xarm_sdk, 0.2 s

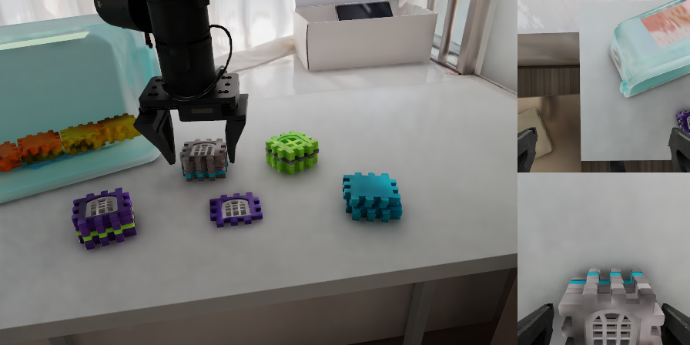R 340 44 25, 9 -2 -100, -12 -99 0, 69. L 272 363 313, 47 3 -88, 3 -100 -1, 90. Camera -101 6 251, 86 -6 -51, -9 -99 -4
right.set_servo_cartesian([339.9, 44.5, 24.8, 179.7, -5.3, -7.1])
right.set_gripper_position(655)
left.set_servo_cartesian([272.0, 363.0, 313.1, -179.2, -27.9, 1.6])
left.set_gripper_position(850)

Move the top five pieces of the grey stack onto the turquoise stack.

right.set_servo_cartesian([338.7, 42.8, 20.7, 179.2, -4.7, -6.6])
right.set_gripper_position(662)
left.set_servo_cartesian([272.0, 363.0, 313.2, -179.3, -27.9, 1.6])
